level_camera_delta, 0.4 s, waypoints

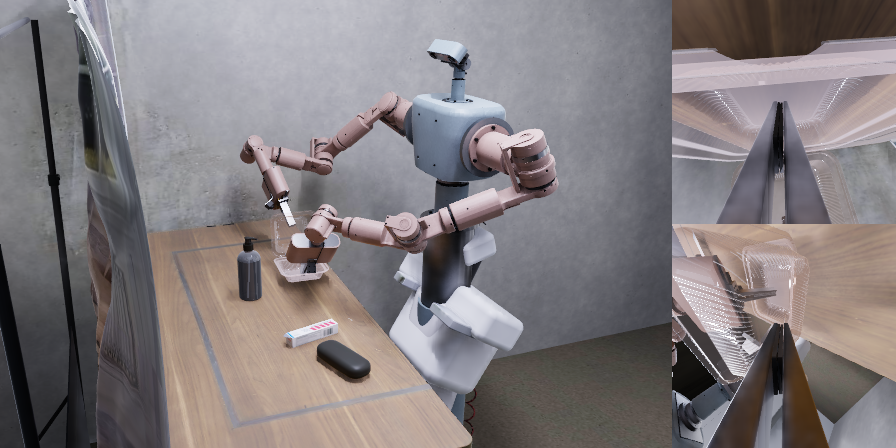R -153 753 2081, 41 72 -56, -22 68 70, 0. L -107 870 1939, -26 80 54, -95 -11 -29, 0. Camera 889, 0 34 94, 100 0 0

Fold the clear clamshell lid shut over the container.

R507491481503501504500 L500500500499499499500
